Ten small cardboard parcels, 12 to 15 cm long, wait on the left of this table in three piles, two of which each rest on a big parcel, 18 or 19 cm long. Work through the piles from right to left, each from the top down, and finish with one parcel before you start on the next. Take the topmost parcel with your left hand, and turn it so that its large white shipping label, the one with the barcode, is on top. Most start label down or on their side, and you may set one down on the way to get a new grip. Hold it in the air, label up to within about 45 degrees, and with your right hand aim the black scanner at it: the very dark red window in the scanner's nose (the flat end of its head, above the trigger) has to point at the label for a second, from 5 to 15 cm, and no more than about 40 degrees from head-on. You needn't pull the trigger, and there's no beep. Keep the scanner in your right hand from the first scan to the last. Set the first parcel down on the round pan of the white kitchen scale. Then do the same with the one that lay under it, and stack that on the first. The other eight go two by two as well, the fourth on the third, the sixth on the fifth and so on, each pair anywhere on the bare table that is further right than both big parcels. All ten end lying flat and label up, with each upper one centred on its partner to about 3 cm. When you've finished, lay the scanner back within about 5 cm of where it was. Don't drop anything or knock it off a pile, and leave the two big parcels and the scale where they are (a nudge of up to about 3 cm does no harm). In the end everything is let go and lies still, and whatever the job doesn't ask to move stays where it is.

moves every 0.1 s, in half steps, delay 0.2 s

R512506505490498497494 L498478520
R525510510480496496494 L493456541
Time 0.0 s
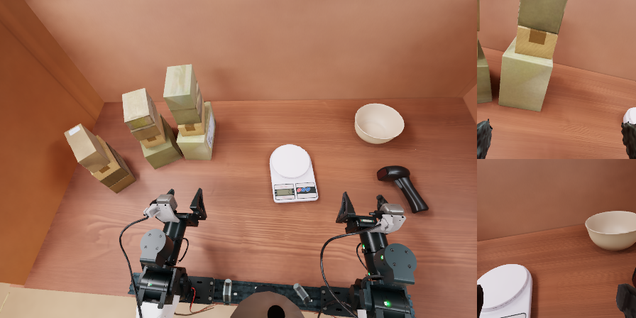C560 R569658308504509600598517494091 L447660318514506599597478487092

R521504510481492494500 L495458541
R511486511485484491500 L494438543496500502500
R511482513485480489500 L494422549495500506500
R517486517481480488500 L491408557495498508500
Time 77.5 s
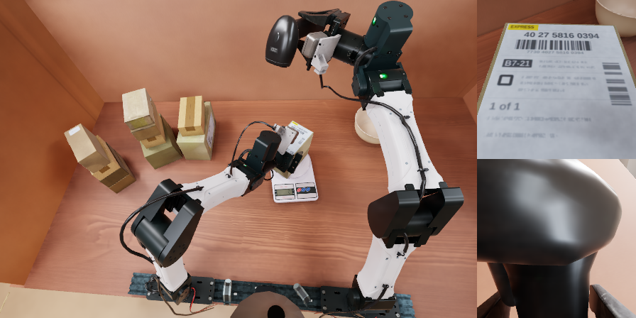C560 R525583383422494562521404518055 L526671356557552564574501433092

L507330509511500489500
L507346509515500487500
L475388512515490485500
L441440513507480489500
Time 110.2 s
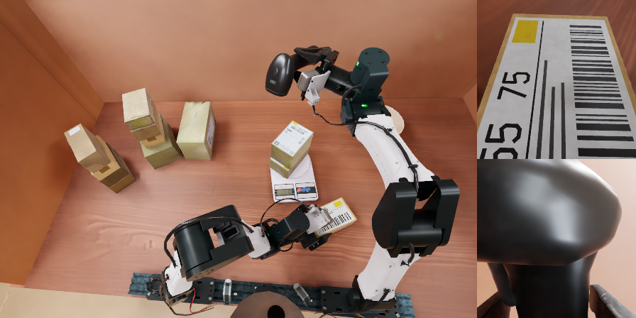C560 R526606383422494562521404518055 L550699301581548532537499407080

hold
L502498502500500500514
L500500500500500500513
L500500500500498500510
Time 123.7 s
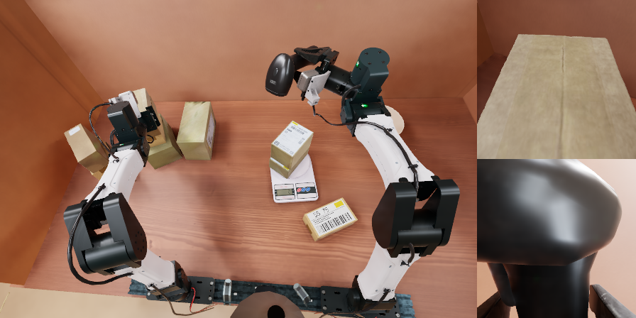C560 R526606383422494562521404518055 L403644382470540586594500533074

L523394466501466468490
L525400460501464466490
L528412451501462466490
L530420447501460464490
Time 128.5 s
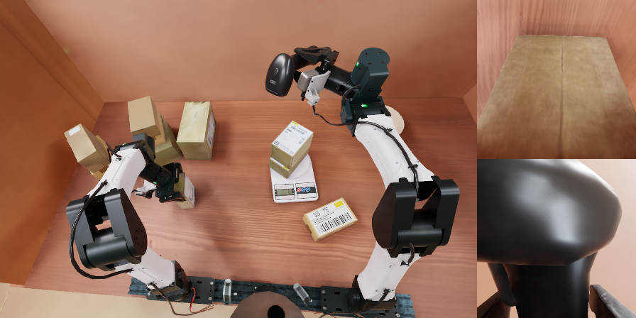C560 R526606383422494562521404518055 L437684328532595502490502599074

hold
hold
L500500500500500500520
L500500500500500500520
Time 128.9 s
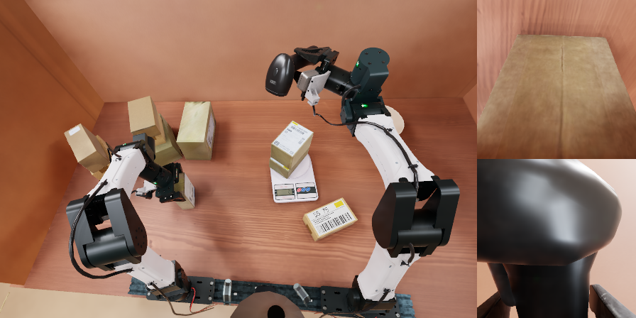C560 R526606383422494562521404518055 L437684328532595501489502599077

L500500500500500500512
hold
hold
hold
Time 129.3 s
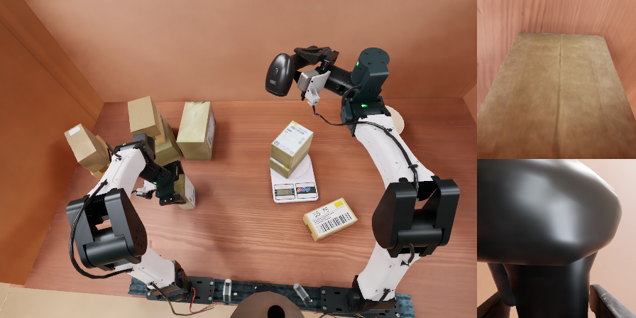C560 R526606383422494562521404518055 L437684328532595501489502599092

L498472504
L499444506
L495426514503502514500
L494420523509502529500
L491420517508502542500
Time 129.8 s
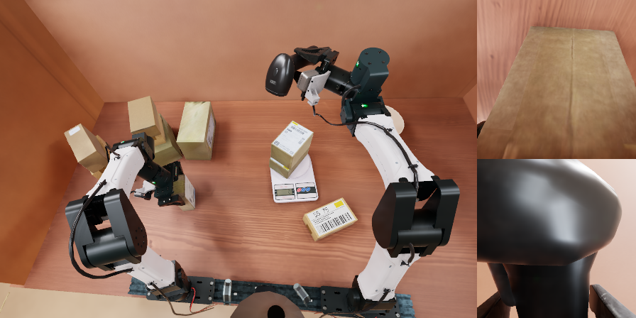C560 R526606383422494562521404518055 L438679326533594497489507599092

L493416511508502547500
L487412511510500551500
L483412510511500555500
L483434510516544541500
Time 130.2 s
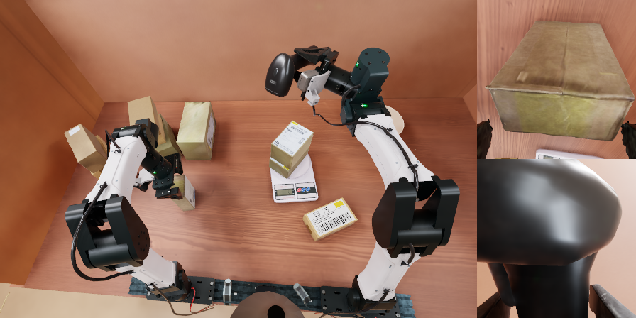C560 R526606383422494562521404518055 L439668327513599494490507599092

L483454511516588525500
L485468507513626513500
L491472509513648507500
L495474508512658505500
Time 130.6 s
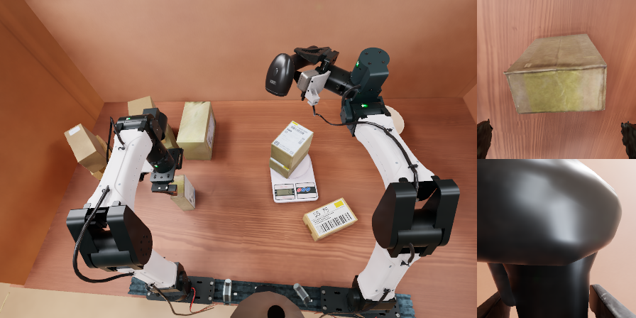C560 R526606383422494562521404518055 L437664327503600495517504598092

L497474508512664503500
L497474508512666503500
L497476508512668503500
L497476508512668503500
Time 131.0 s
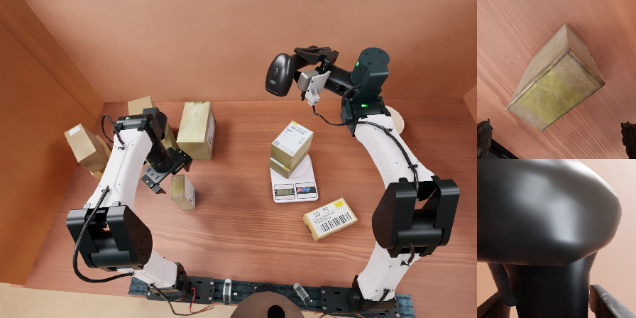C560 R526606383422494562521404518055 L436664326503600496585500553092

L499476506510670503500
L499474506510670503500
L499474506510670501500
L501476508510670501500
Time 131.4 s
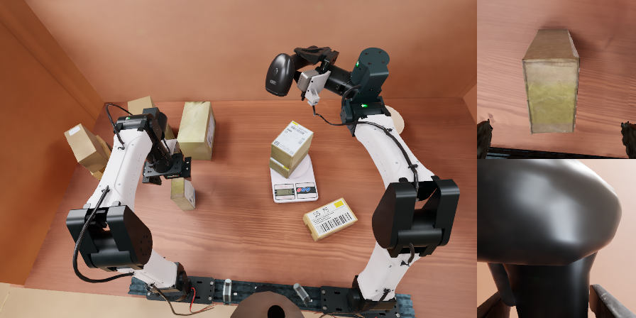C560 R526606383422494562521404518055 L436664326503600496599496488092

L501474508510670501500
L501474508510668499500
L503474508510670499500
L501476510507624511500
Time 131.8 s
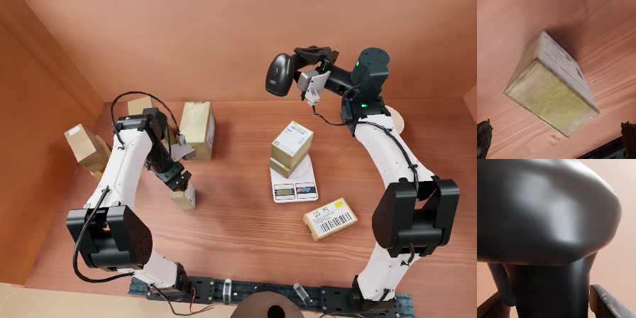C560 R526606383422494562521404518055 L435664326503600494553493416092

L501476510504580524500
L499480510503544538500
L493484511502524548500
L489490511501514554500
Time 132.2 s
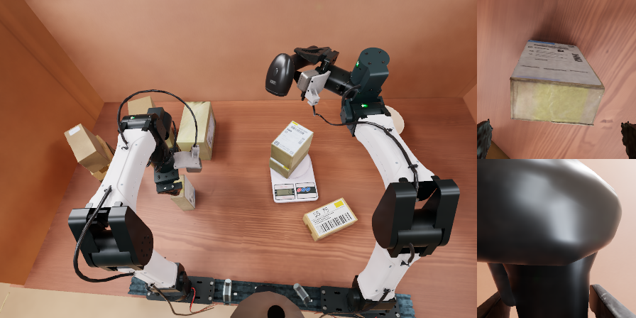C560 R526606383422494562521404518055 L436664326492599493516494401092

L485498511501506556500
L485502513502502548500
L485502509503500538500
L486504505505500530500
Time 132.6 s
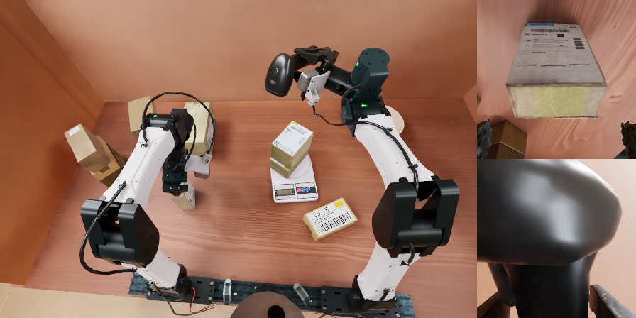C560 R526606383422494562521404518055 L436665327471595492512495401092

L488508503502502526500
L492510505502502524500
L494508504502504520500
L499502506503504514500
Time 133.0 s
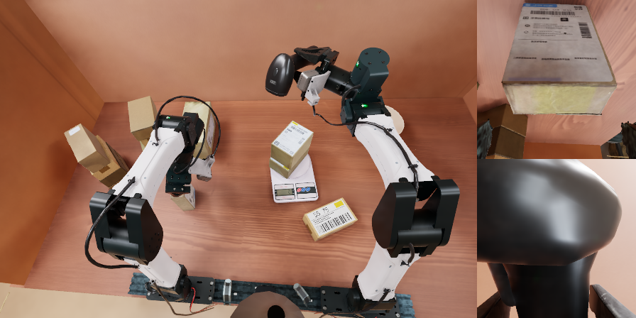C560 R526606383422494562521404518055 L434667326460591490513495401092

L499496506503504510500
L501496508503504508500
L501496508503504506500
L503496508504504506500
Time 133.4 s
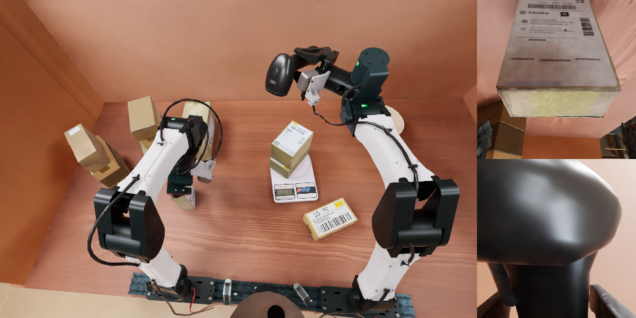C560 R526606383422494562521404518055 L433668326457590490514495401092

L501494506504504504500
L500496504
L500496502
hold
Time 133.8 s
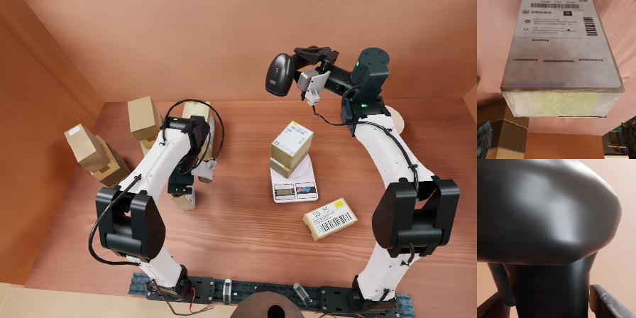C560 R526606383422494562521404518055 L434668327455589491512497401092

hold
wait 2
L498502498
L496508496504500498500
L491512491506498497500
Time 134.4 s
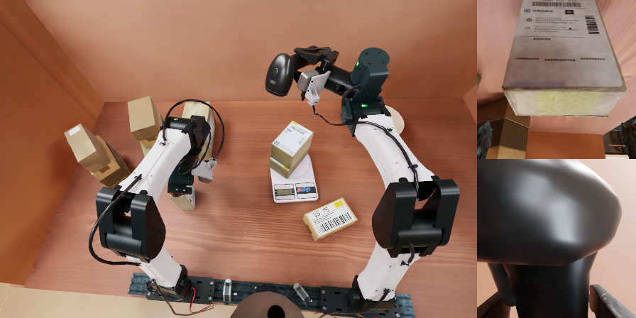C560 R526606383422494562521404518055 L434668327455589492512497401092

L491504491
L493494493
L496492496
L496494496
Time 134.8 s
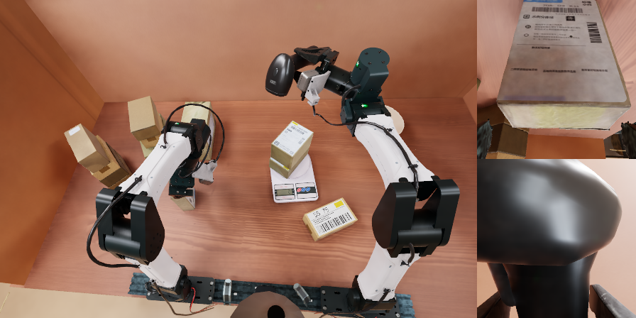C560 R526606383422494562521404518055 L434670327455589493512499401092

L496494496
L498494496
L498496498
hold
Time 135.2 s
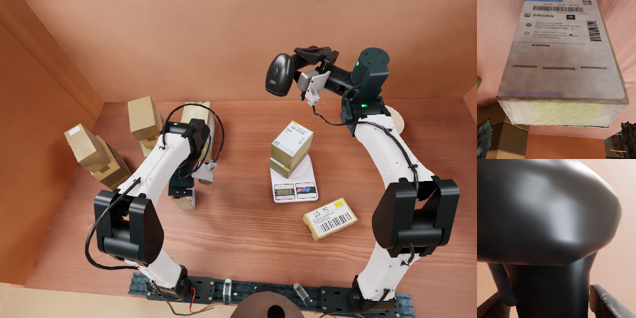C560 R526606383422494562521404518055 L434669327455589495512500401092

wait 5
L498504498
L496508498
L498512498
L500512498
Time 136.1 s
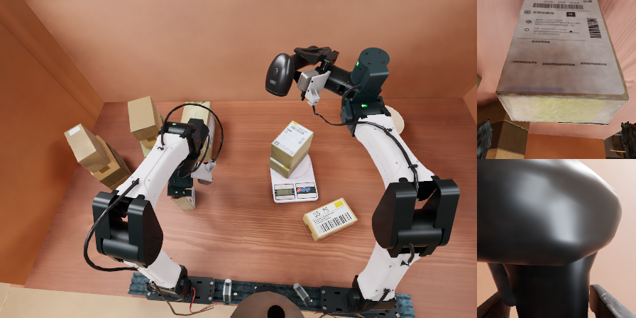C560 R526606383422494562521404518055 L433670326455589494512500401092

L500514500
L500516500
L502520500
L502524498
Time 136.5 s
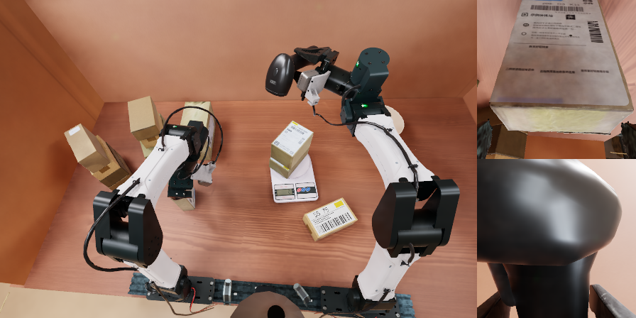C560 R526606383422494562521404518055 L433672326455589495512500401092

L502538498
L500552498
L500560496
L499564494
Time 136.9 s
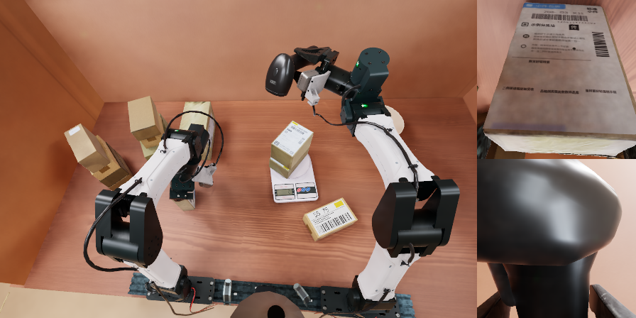C560 R526606383422494562521404518055 L433677327456590496512502401092

L499548494494500503500
L499532494492500503500
L502520496494500503470
L502516498494500501470
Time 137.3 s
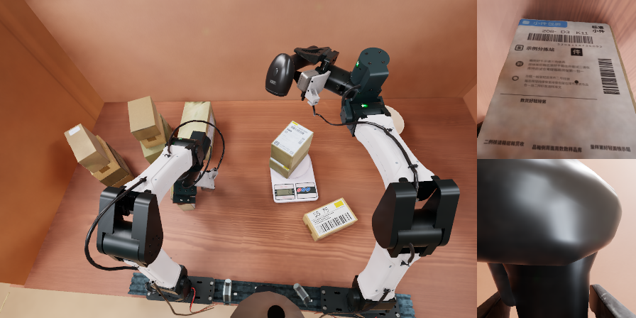C560 R526606383422494562521404518055 L432683326456590497512503401092

L502516498494500501484
L502516498494500503485
L502516498494500503484
L502486498494500501490
L500454498
L502452502498498498490
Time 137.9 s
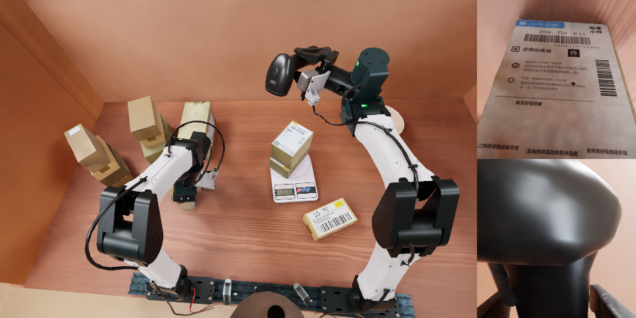C560 R526606383422494562521404518055 L432682325455589495512500401078

L513454517515490483490
L520460518522482470490
L531458515527476462490
L546450518532474455490
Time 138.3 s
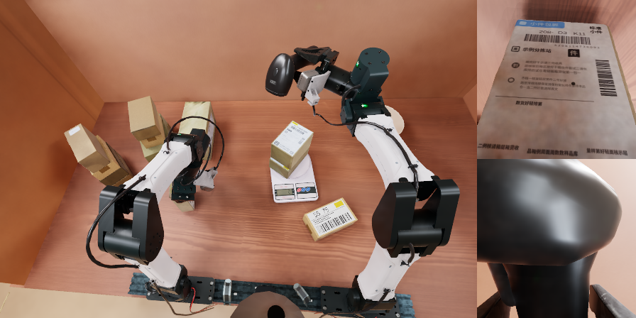C560 R526606383422494562521404518055 L433680325460591492515497401078

L560446521534472453490
L566446522532470451490
R492500497500498500490 L572446526532468449490
R481502494500496500490 L574444526532468449490
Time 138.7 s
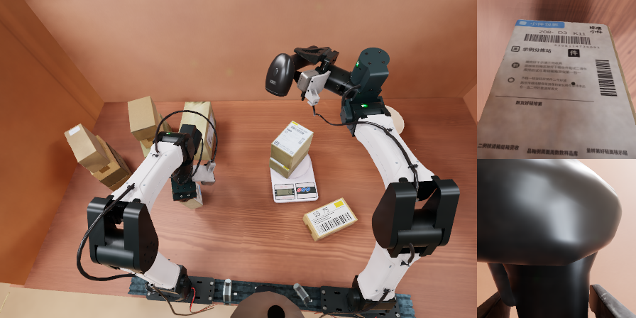C560 R526606383422494562521404518055 L439677325479598497527503404078

R473506490500494500490 L576438526532466449490
R467508487500492500490 L578434523532466449490
R456510482500490500490 L580432521530468449490
R452510478500488500490 L582434517528468447490
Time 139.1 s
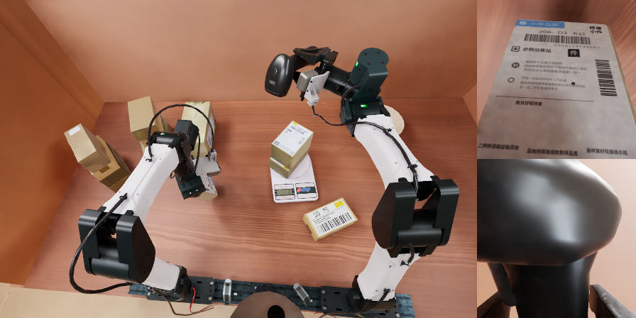C560 R523607382420494560521404518055 L450672328503600509545507411078

R450510476500488500490 L585436513526468448490
R450506476500488500490 L589440504524470448490
R450506474502488500490 L590444498520470448490
R450504474502488500490 L588444496518470448490
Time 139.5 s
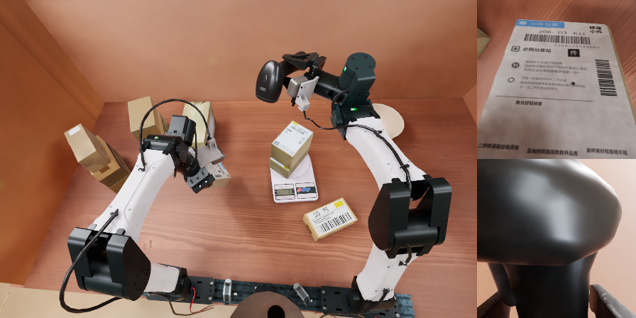C560 R515609380417495556520404520055 L461665333522594526559508420078

R450506474502488500490 L586444495518470448490
R452504476502488500490 L580448493516470450490
R464502481502492500490 L557456489509478461490
R466504483500492500490 L547460488507478463490
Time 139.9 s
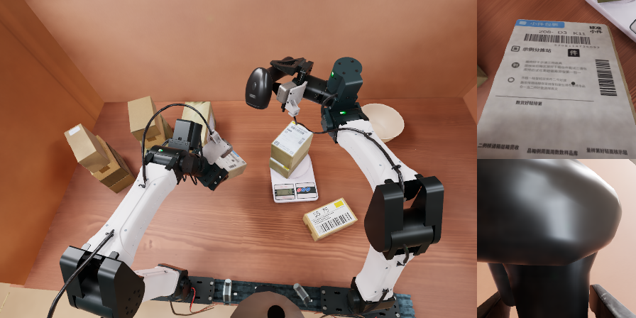C560 R509610377414494551519404521055 L472661334536585539570504428078

R468506483500492500490 L542460494509480465490
R466506483502492500490 L542456492511482465490
R469508485500492500490 L531454491509486469490
R475508486500494500490 L523456492506488475490
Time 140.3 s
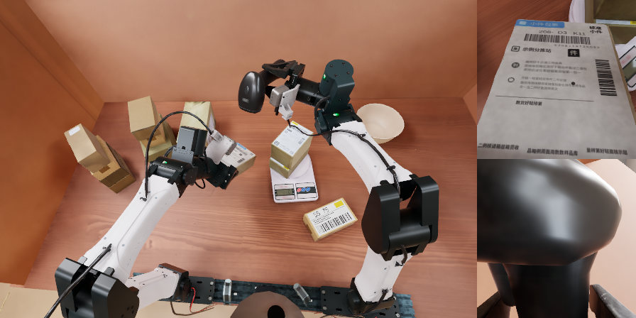C560 R503610375412494548518404521055 L478658335544576548578495437078

R479508490 L518456494506492479490
R479508490500494500490 L518456494508494481490
R479506492 L516454495509494483490
R479508492 L515454493509496483490
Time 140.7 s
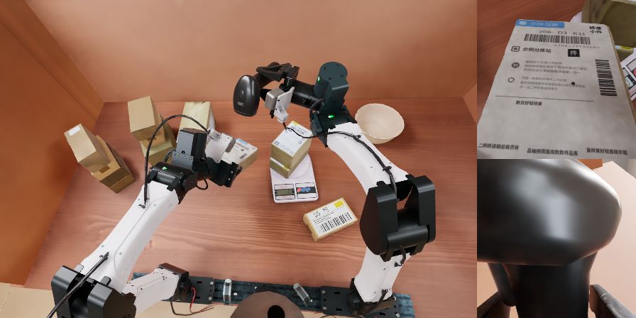C560 R501611373411494546517404521055 L479656336546572552580491441078

R483508493 L516458495509498485490
R488510495 L513464493509500487490
R492510499 L513470491507500489490
R494508499 L511472489505502492490
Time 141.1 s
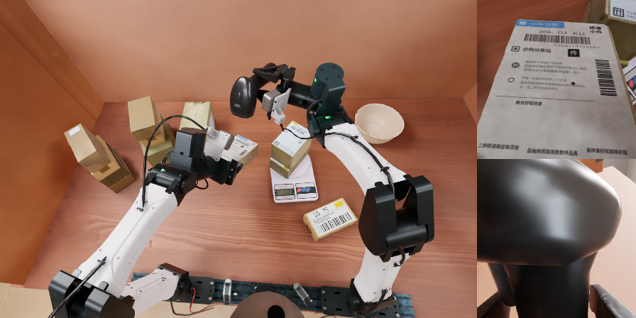C560 R499611372411494545517404521055 L480653336547569555582489444078

R494506499 L511470491505502492490
R494506499 L511470491505502494490
R494506499 L509472491505502494490
R496506500 L506480496504502496490
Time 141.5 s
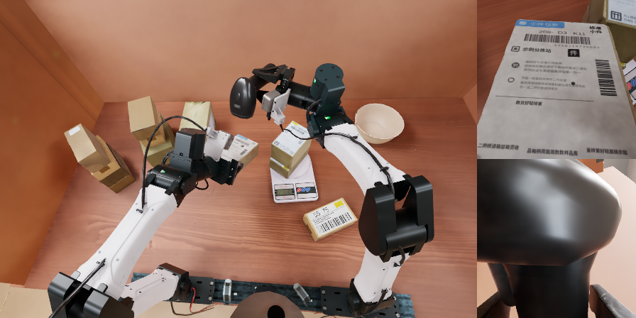C560 R498611372411494544517404521055 L481652335549567555581487443078

L504488500
L502494502
L502494502
L500494502
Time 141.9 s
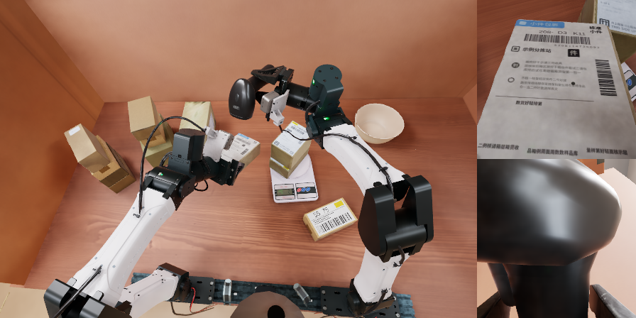C560 R498611372411494544517404522055 L481650335550566555581487443078

L500494502
L500494504
L500494504
L500496502
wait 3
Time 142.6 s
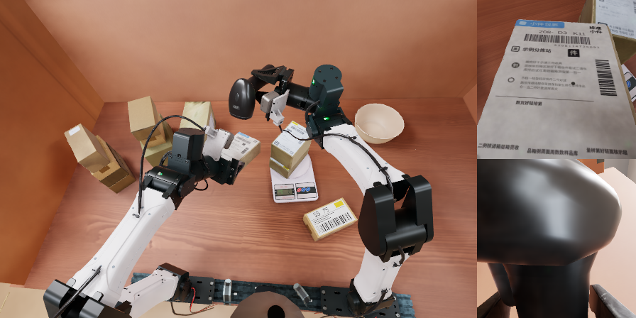C560 R498612372411494545517404522055 L482650335550566556581487443078

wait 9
R525494512 L525510484504504496490
R550488526 L547518468509510493490
R552484526 L547526462507510493490
R569470528502508502490 L540538450504506496490
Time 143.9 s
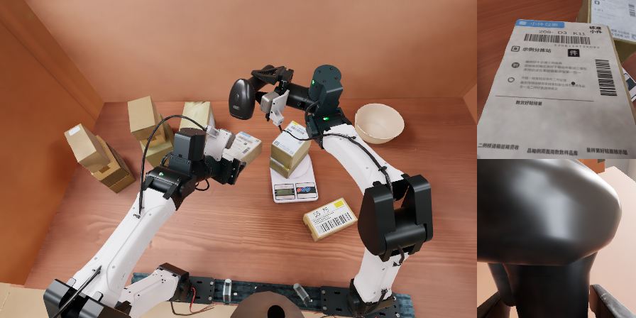C560 R501613374411495545517404523055 L488649333556561556577487437078

R572458520502512502490 L542538448505504494490
R578452519504516502490 L547540440505506494490
R563448513506512501490 L526536458
R565442508508512501490 L527540462504500498490
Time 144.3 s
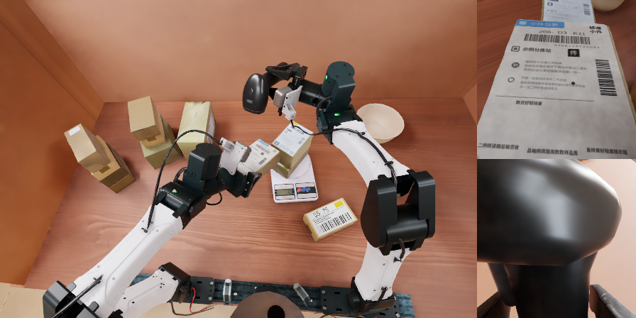C560 R511615379414497551518405524055 L497652325563556554571486431078

R569438506508514501490 L533542459508500497490
R581434507510518501490 L542548446506504497490
R568432502512514501490 L525542462
R564426501512514501490 L526542472504498502490
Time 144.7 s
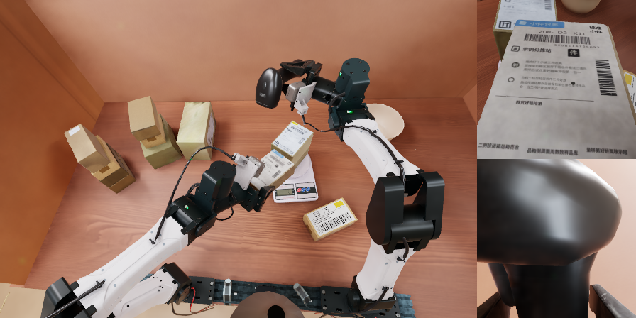C560 R521615383418498558520405524055 L506656317569551552566487426078

R560424497512512501490 L536546475508500499490
R566420498514514501490 L549560468506504501490
R554424495514512501490 L528566476501500508490
R548426494512512501490 L529564483501502510490
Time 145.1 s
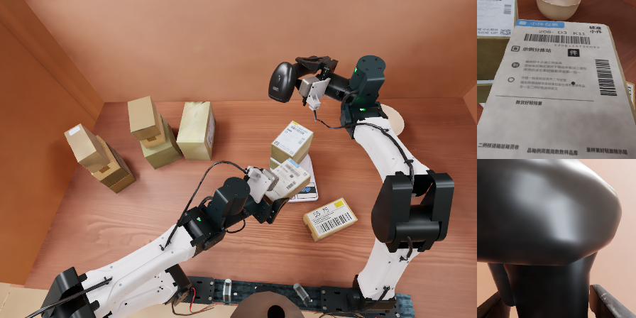C560 R532614386423498564522405522055 L517659310574545550560489421078

R543428492512510499490 L541556490504504506490
R550426494512512499490 L557562485507508507490
R543426490514510499490 L537558487503504510490
R527430488514506499490 L539548489505506510490
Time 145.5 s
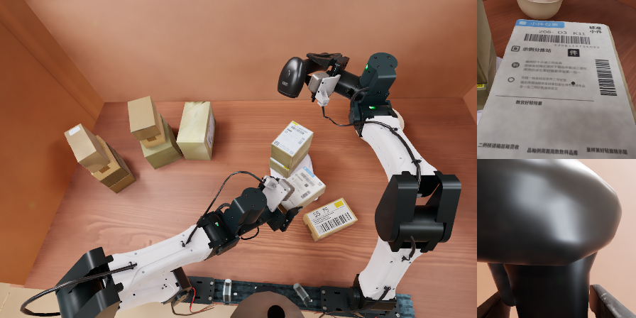C560 R538613388427498568523405522055 L526665307577544546555490417078

R513432485514502499490 L552534494509508507490
R509432483514502499490 L570534492509514507490
R509434483514502499490 L552522498508510505490
R509436483514502499490 L553514491510512505490
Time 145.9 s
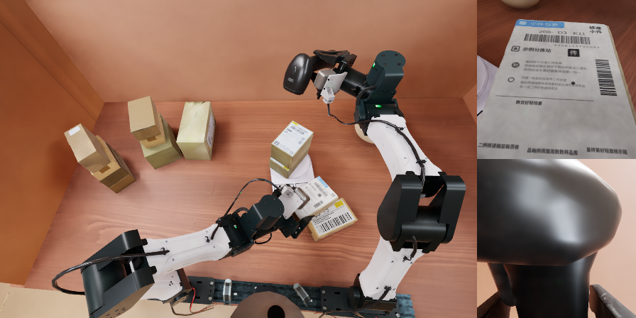C560 R539612388428498569523405521055 L534672305578546542550492414078

R507442483512502499490 L563512485510516505490
R507452483510500499490 L573516480510518505490
R503470488506500499490 L555516485508514505490
R500492496 L531528489506510503490
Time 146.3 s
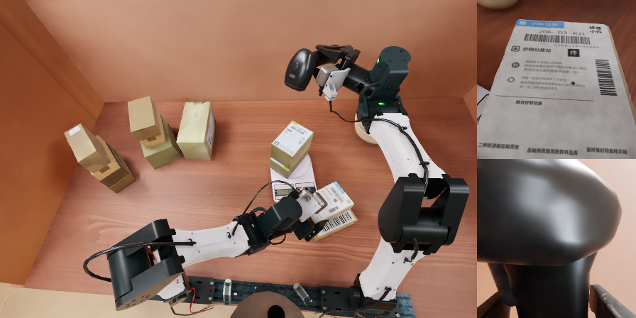C560 R540605387428495569523404516055 L545674303580547537544496410078

R498508502 L516536495504506502490
R498512504 L508544497
R498510504 L501548494503502506490
R498510502 L497544492503502506490
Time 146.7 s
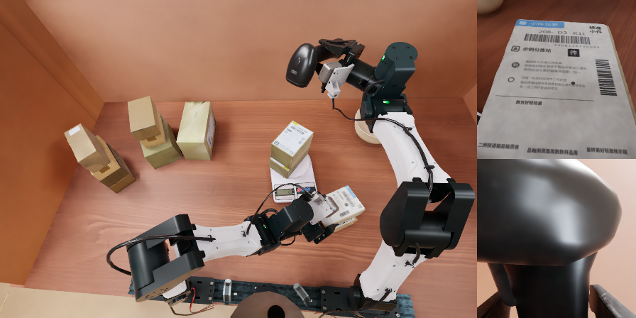C560 R541603386428494570523404515055 L550677302582546535540497409078

R498510502 L493542493503500506490
R498510502 L490544495503500508490
R498508502 L488548495501500508490
R498510502 L486550495501500508490
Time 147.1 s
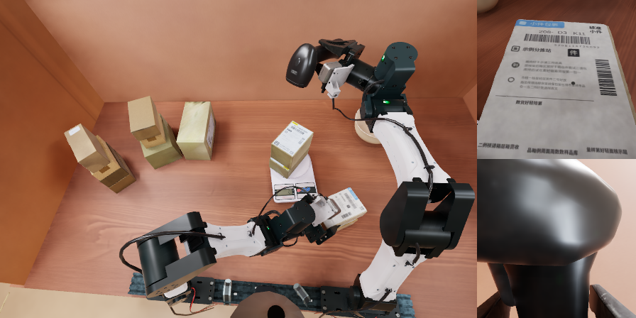C560 R541603386428494570523404515055 L552680302583544534539497408078

R498508502 L483550493501500510490
R498508502 L483544493501498510490
R500508502 L483538493501498508490
R500508502 L484532495501498508490
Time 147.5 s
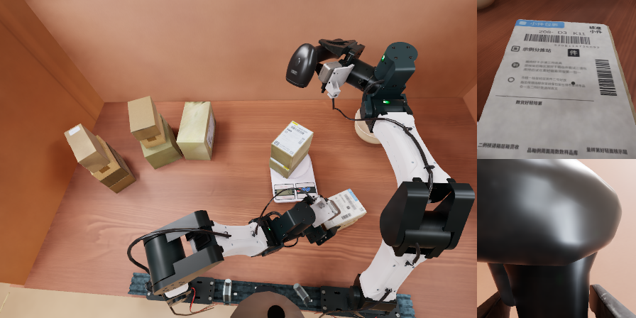C560 R541603386428494570523404515055 L552682302583545534539497408078

R500508504 L482534496501498508490
R500508504 L482534496501498508490
R500508504 L480534496501498510490
R500508504 L484528497501498508490
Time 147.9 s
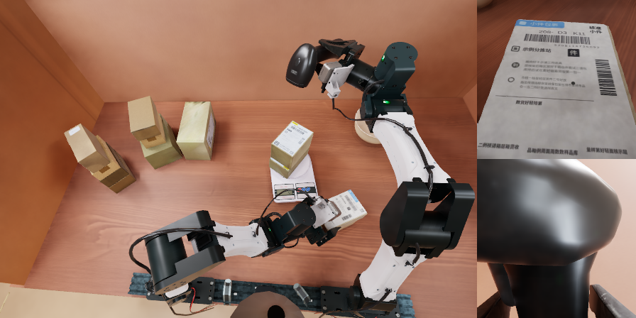C560 R541603386428494570523404515055 L552683301583545534539497408078

R500508504 L492512501
R500508504 L496506502
R500508504
R500506502
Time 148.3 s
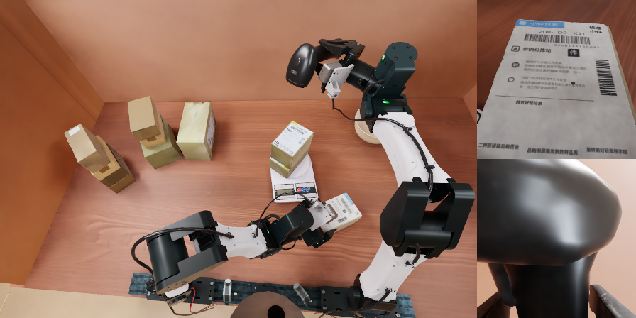C560 R541603386428494570523404515055 L550686301581547534540498408078

R500504502
hold
hold
L500500500500500500515
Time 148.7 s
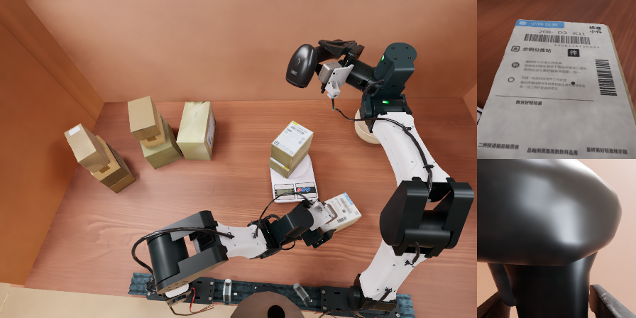C560 R541604386428494570523404515055 L550686301581547535540499408078

L500500500500500500515
L500500500500500500511
hold
hold
